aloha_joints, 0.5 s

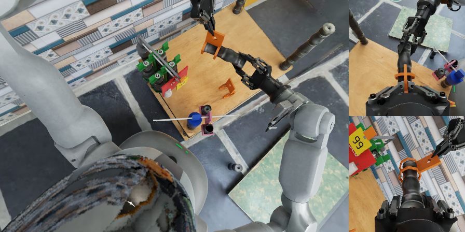R joints -7 54 -8 99 6 11 -55, 523 66 651, 20 95 -25, 49 13 86, 47. L joints 79 60 -46 -84 -91 19 70, 495 174 729, 13 -48 -87, -97 -26 0, 6. Camera 128 8 1257, 16 14 -98, 67 -75 0
[1.378, 1.041, -0.794, -1.475, -1.584, 0.333, 1.226, 0.06, -0.129, 0.937, -0.132, 1.719, 0.102, 0.200, -0.954, 0.48]

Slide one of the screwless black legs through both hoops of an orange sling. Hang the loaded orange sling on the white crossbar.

[1.378, 1.041, -0.794, -1.475, -1.584, 0.333, 1.225, 0.00, -0.124, 0.953, -0.143, 1.731, 0.086, 0.179, -0.947, 0.02]
